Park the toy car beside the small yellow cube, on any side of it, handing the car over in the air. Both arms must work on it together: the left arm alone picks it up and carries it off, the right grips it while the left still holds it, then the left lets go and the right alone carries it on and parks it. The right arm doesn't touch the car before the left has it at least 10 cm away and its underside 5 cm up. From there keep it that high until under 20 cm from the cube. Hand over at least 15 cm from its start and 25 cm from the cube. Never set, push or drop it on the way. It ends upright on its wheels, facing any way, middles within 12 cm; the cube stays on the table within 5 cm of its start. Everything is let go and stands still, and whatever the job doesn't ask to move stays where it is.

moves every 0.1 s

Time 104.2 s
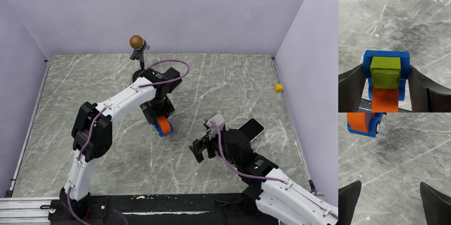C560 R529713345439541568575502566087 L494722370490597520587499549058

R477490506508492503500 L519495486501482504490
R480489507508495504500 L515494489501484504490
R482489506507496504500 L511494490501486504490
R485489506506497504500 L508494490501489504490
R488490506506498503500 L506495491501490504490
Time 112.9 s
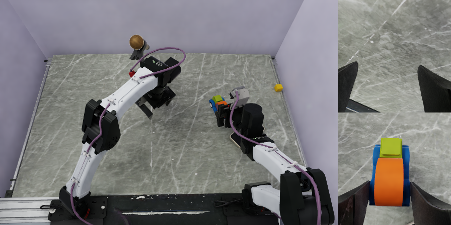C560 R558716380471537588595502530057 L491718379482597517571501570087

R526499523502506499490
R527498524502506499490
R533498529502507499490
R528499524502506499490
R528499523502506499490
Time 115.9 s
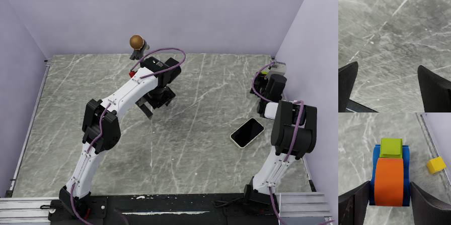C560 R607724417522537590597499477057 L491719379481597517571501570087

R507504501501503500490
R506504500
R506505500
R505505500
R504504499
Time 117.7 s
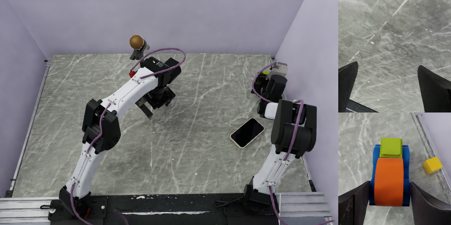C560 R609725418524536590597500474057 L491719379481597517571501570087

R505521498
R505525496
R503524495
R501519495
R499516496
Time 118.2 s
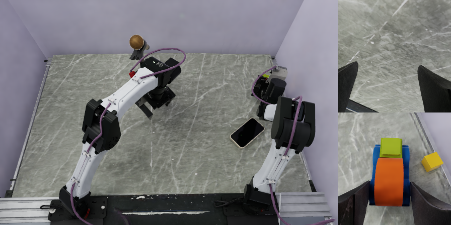C560 R611730418526536590596500472057 L491719379481597517571501570087

R499515496
R498517495
R498517494
R498517494
R498515494
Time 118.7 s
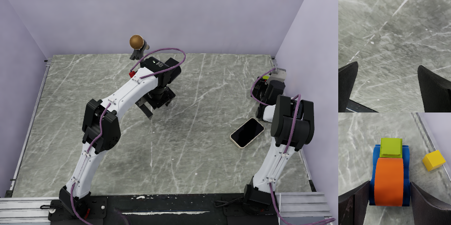C560 R611733418526535590596500472057 L491719379481597517571501570087

R498513495
R498512494
R497511494
R497511494
R497511494498498501490
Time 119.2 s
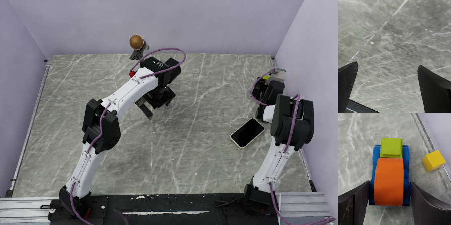C560 R611733418526534590596500472057 L491719379481597517571501570087

R497511494498498501490
R498511494498498501490
R498507497
R499502499
hold
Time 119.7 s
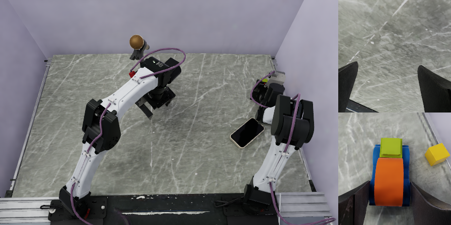C560 R611736417524536590597500474057 L491719379481597517571501570087

hold
hold
R500499500500500499530
R500498500500500499530
R500497500500500500528
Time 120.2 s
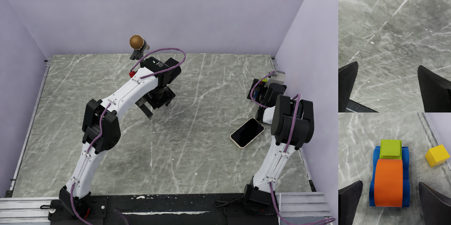C560 R611736417524535590597501474085 L491719379481597517571501570087

R500497499
R498494493
R497489488
R495480480
R494468476
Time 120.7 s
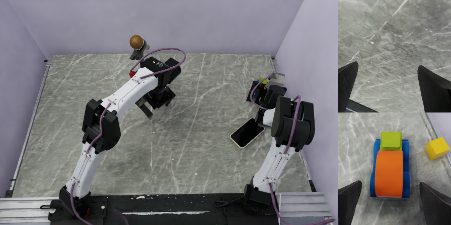C560 R610735413524536590597501474086 L491719379481597517571501570087

R494459476
R494459477
R495468480
R495478481495500501500
R496493485494500501500
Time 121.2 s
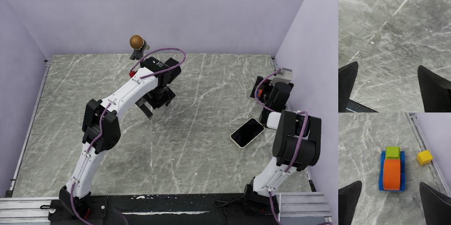C560 R608718408524530592597501474086 L491719379481597517571501570087

R497503488493500501500
R498507491494500501500
R498508492494500501500
R499505493495501501500
R499504493496501500500
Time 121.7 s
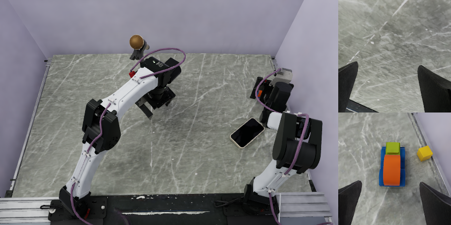C560 R608719407524534591597501474086 L491719379481597517571501570087

R499502495497501500500
R500499497
R500497499
R501498500
R501498500
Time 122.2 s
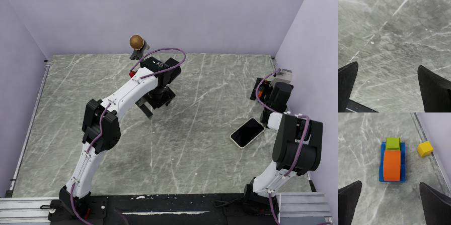C560 R607720405524537590597501474086 L491719379481597517571501570087

R502498501
R501498501
R501498501
hold
hold
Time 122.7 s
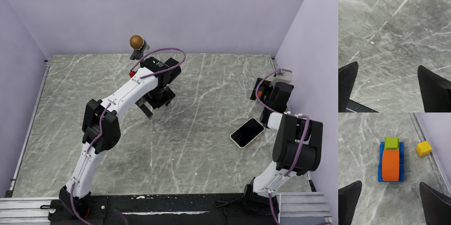C560 R608720405525537590596500473086 L491719379481597517571501570087

hold
hold
hold
hold
hold
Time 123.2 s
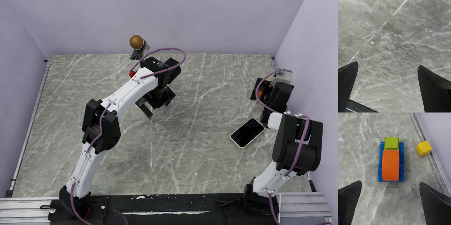C560 R608720405525537590596500473086 L491719379481597517571501570087

hold
hold
hold
hold
hold
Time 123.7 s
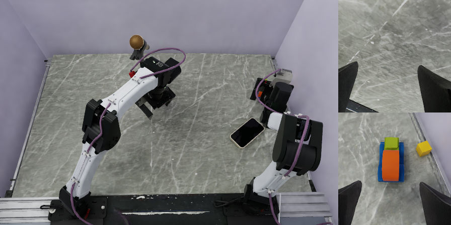C560 R608720405525537590596500473086 L491719379481597517571501570087

done
